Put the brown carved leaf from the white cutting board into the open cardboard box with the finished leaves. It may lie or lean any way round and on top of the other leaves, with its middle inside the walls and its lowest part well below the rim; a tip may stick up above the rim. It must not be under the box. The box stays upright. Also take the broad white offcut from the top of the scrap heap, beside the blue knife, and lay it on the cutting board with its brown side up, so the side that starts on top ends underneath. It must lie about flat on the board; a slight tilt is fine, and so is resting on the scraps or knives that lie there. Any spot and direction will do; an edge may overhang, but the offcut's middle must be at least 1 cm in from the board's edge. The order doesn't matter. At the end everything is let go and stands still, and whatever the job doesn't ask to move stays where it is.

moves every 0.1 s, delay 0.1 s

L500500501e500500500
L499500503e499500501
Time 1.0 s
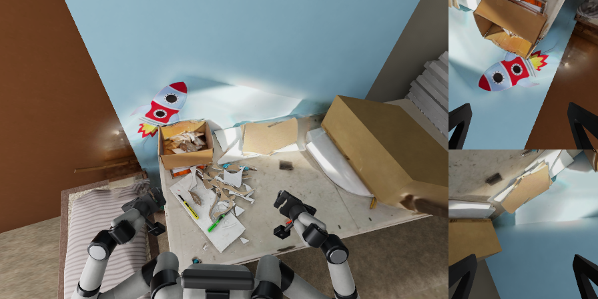C556 R566713336502563578415461534089e601743246 L440712339503562578415543469089e400744252

L496501505500499498500e499500503
L494502508499499497500e499501504
L492501511499498497500e498500507
L491502513499498497500e497500508
L490502515499498496500e497501509
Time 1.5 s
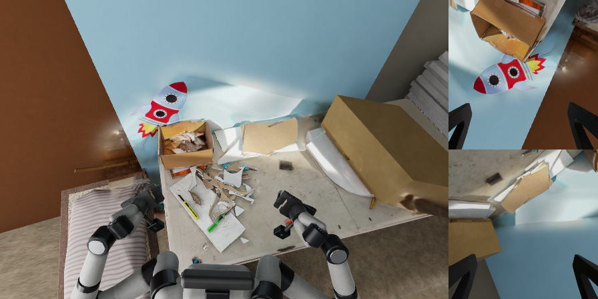C556 R566713336502563578415461534089e601743246 L437715343503565576417545466089e400744254

L488503517499497495500e497502510
L487503520499497495500e497502511
L487505521499497494500e497501512
L488506523498497494500e497501513
L488508524498498494500e497501515
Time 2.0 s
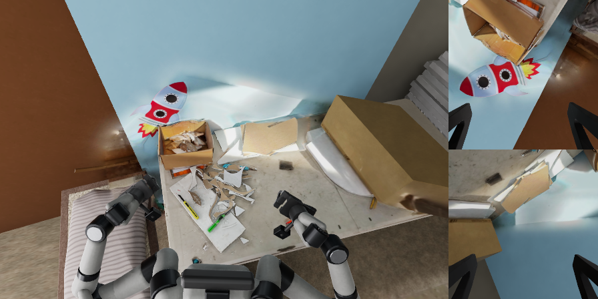C556 R566713336502563578415461534089e601743246 L432718351505568573423549460089e399745259

L490509526498498494500e497501516
L491511526497497494500e498501517
L494513527497498495500e498500518
L496515527496498495500e498500518
L499517528496498495500e498499519
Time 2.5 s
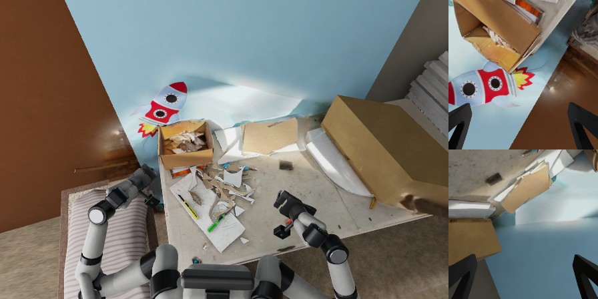C556 R566713336502563578415461534089e601743246 L428728366509574567430553452089e398746268

L502518528496499497500e499499519
L505519527496499497500e499498520
L508520526495500497500e500498520
L511521524495500498500e501497520
L515521523495501500500e501496520
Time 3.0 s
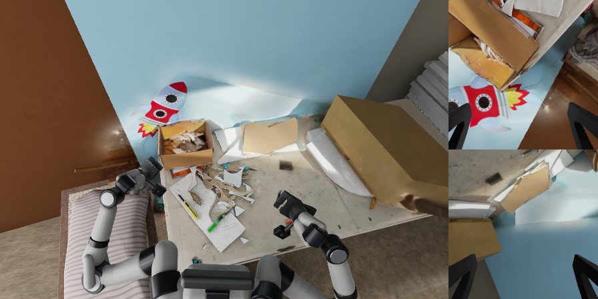C556 R566713336502563578415461534089e601743246 L431741378513581558434550444089e398746277

L518522521496502501500e502495520
L521522519496502501500e502495519
L522523517495502502500e503494519
L525523514495503503500e503493519
L525521511497503504500e503492517
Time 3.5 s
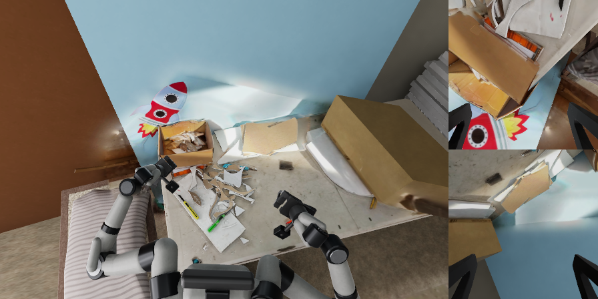C556 R566713336502563578415461534089e601743246 L443756386512588547430541441089e399744287

L526521508497504505500e504492516
L527523505497505506500e504492516
L527522503497505506500e505491515
L525520500498505506500e505491514
L524519498498506507500e505491512
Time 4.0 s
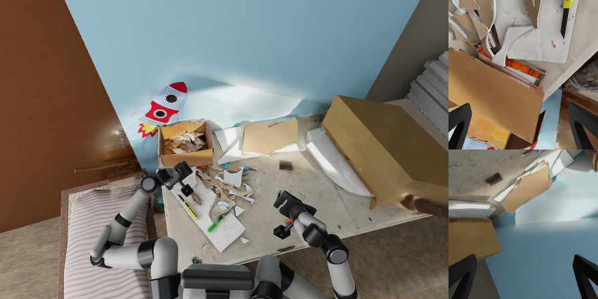C556 R566713336502563578415461534089e601743246 L456769387507592539423530444089e402741294

L523519496499506507500e505490511
L521518494499506507500e505490510
L519517493500506507500e504490509
L517516492500506507500e504491508
L515515491500506507500e504491507
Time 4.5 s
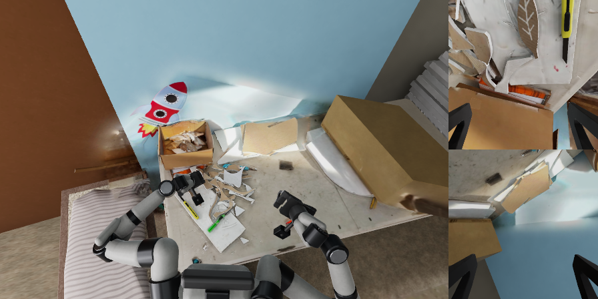C556 R566713336502563578415461534089e601743246 L469782381499594534413516453089e404736299

L512513491501505507500e504491506
L510512491501505506500e503491505
L509511491501505505500e503492505
L507510493501505505500e503493504
L505508494501504505500e503494504
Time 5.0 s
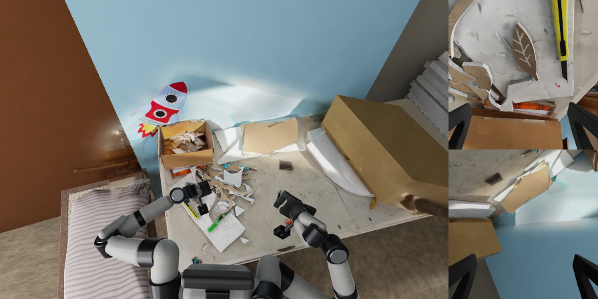C556 R566713336502563578415461534089e601743246 L474790375491594534408505462089e406732302

L504506495501503503500e502495503
L503505496501502503500e502496502
L501504498501502502500e501497502
L501502499e501498501
Le500498500
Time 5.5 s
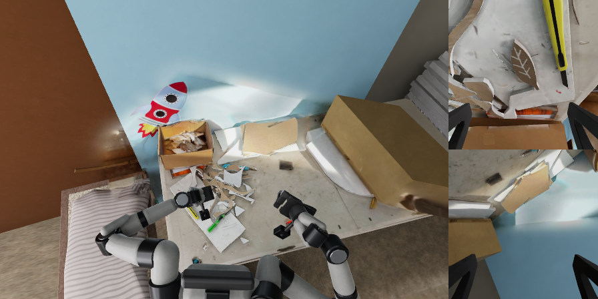C556 R566713336502563578415461534089e601743246 L476793371488593534406500466089e407731303

hold
L499501502
L499501502
hold
hold
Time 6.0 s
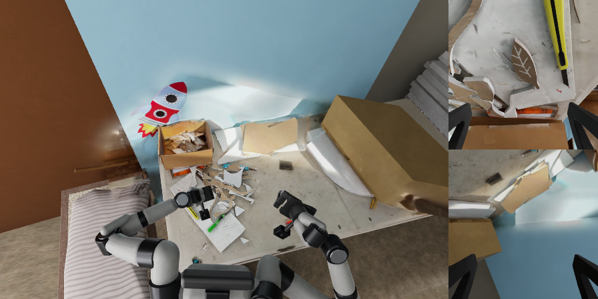C556 R566713336502563578415461534089e601743246 L476793371488593535406500466089e407730303

hold
R501500501e500500500
R504499502500501502500e500501501
R508498505500503505500e500503502
R514496509500505508500e500504503
R520494511501507511500e500505503
R523494513501508513500e499507504
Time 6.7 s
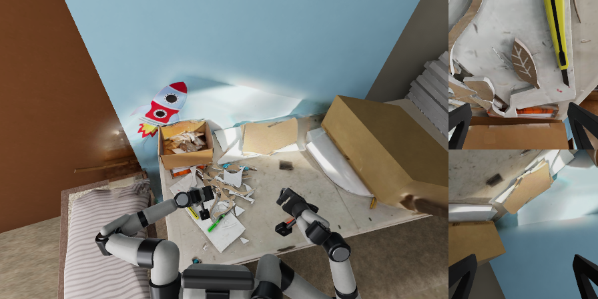C556 R570712338501563577419456538089e601743247 L476793372488593535406500467089e407730303

R525494515501509515500e499508506
R529495517501510517500e499509508
R532496518501510518500e499510509
R535500520500511520500e498511510
R536502523500512522500e498512512
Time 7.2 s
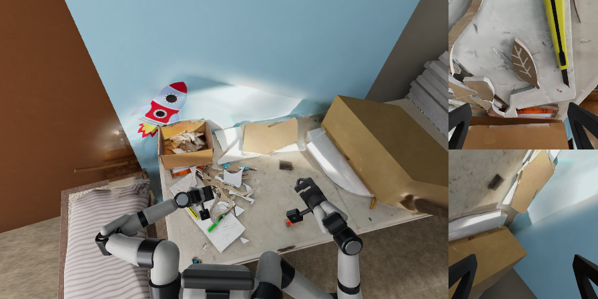C556 R584712346497564577441436550089e601748251 L476793372488593535406500467089e407730303

R536507525499512523500e497513514
R535511526499512523500e497513515
R533516528498512524500e496513517
R530521530497511524500e495513519
R525526533496510524500e494513521
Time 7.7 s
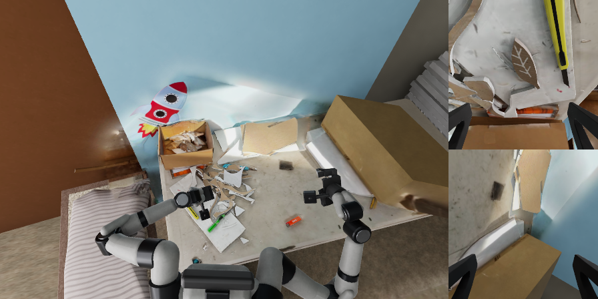C556 R601720359487564576481423561089e600753259 L476793372488593535406500467089e407730303

R519530535495510524500e493512523
R511534537493510524500e492511525
R502537538492508522500e491510527
R493539540491507521500e490509529
R484540540490506519500e489508530
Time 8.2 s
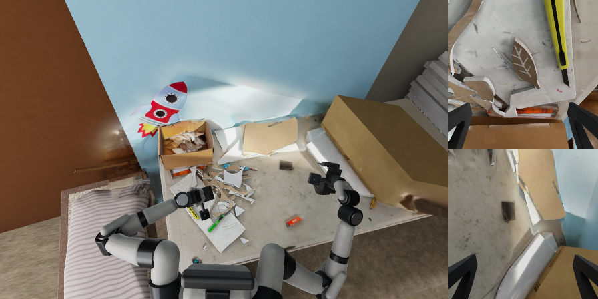C556 R607740378472566570522433571089e597759271 L476793372488593535406500467089e407730303

R474540540489505517500e488506531
R465539539488503515500e486504531
R457537536488502513500e485502531
R451533533488502510500e484500531
R444531529488500508500e484498531
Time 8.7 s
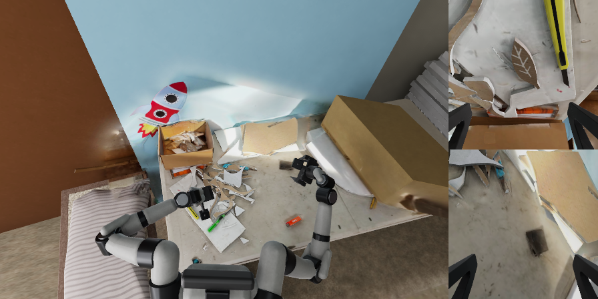C556 R591763397457571556541460582089e591761286 L476793372488593535406500467089e407730303

R441528525488499505500e483496530
R440525521488499502500e482494529
R438520517490498500500e482493528
R439516512491497498500e482492526
R442515508492498496500e482491524
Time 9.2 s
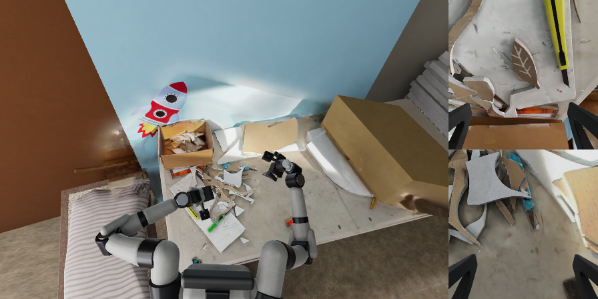C556 R563778406452578539541481589089e584760299 L476793372488593535406500467089e407730303

R446513504493498495500e483490522
R450511501495497494500e483490520
R456509500496497493500e484490518
R461507498497498492500e484489516
R466505497498498492500e486490514
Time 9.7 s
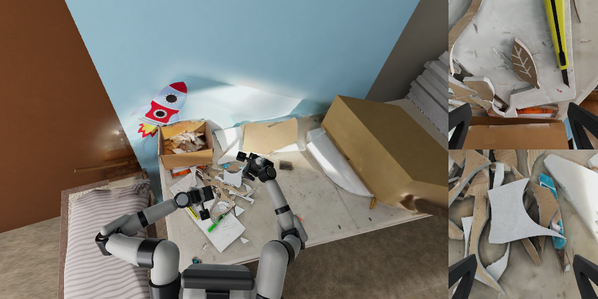C556 R534787407459588524533490594089e575755310 L476793372488593535406500467089e407730303

R471503497499498492500e487490512
R476503498500499493500e489491510
R480502498500499494500e490493508
R486502498500499495500e492494506
R490501498500499497500e495496504
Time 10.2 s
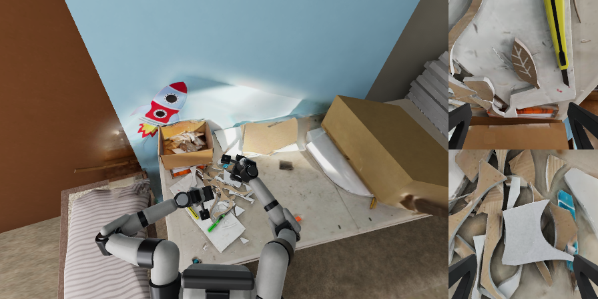C556 R522790406469593520529489595089e570751315 L476793372488593535406500467089e407730303

R494500499e497497503
R498500500e498498502
hold
hold
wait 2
R494514505501500500495 L499513502500495500470
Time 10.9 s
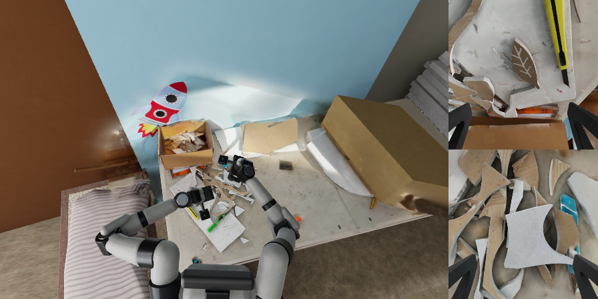C556 R519790405471594520528489595089e569750316 L476793372488593535406500467089e408731303

R490527509501500502495 L498526505500490500470
R485534508500499504500 L498533504499488500483
R489526503499499503500 L500526498498492500500e508511505
R493519504500499503500 L501520499498493500488e507506506
R493517505 L500516503500494500487
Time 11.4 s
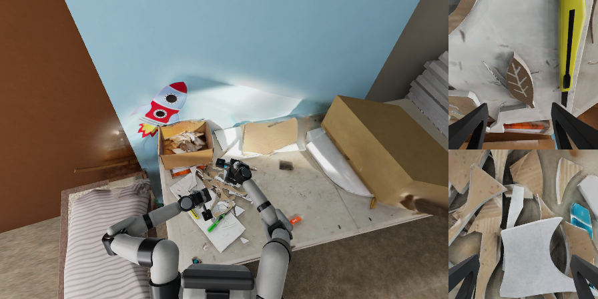C556 R516802407469593519528490595084e564754316 L475803373483593533411500454058e410737304

R493518505501500502500 L501514506501494500493
R494518501500500502500 L502514501500495500500
R497511502 L502513497499497500500
R499508502 L501510498499498500500e503499503
R499507502500499501500 L500509499499497500500e503497504
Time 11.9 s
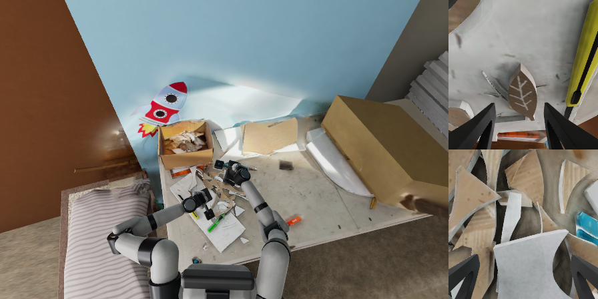C556 R513809410466592520528489595084e560757316 L475810375480592532415500447045e413740306

R499509500 L501508500
R500508500 L503504502501498499500
R499508500501500502500 L502505501
R499507501 L501508500500498499500
R499507500 L501507499
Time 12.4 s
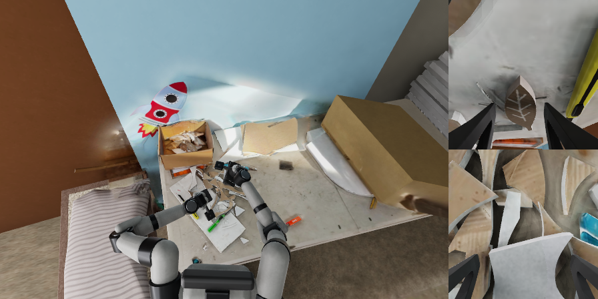C556 R513812410466592521528489595084e559758316 L475813375478592532417500444045e414740307

R499503500 L501505498e502498503
L502502499e501496503
hold
hold
hold
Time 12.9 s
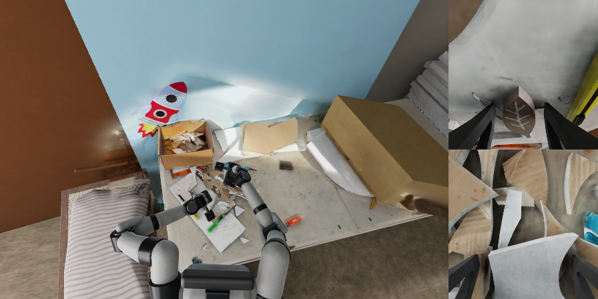C556 R513814410465591521528489595084e559759315 L475815375478592531418500443045e415740307

hold
hold
hold
hold
R499500500500500500462 L500500500500499500476
R499500500500500500462 L500500500500500500476
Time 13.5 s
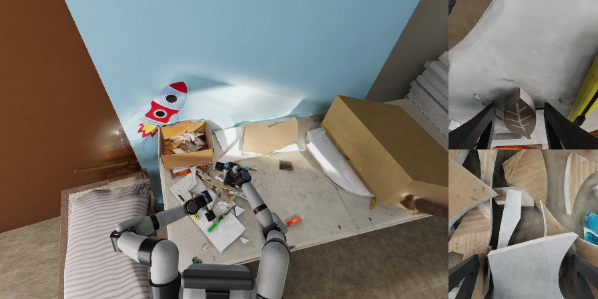C556 R513814410465591521528489595078e559759315 L475815374479593531418500443039e415740307

R499500500500500500476 L500500500499500500487
R499500500500500500488 L499500499499500500494
R500500500500500500488 L499501499500500501493
R500500500500500500488 L499500500500500501493
hold
